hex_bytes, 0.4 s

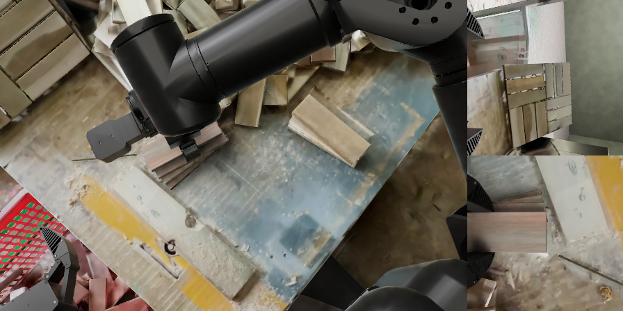R -93 771 229, 0 100 0, -49 0 87, 47. L -325 650 40, -53 25 81, 83 0 55, 94. Camera 825, 0 97 25, 100 0 0

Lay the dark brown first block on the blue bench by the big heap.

7C979571F7FB7FA802F92800800800800800800000
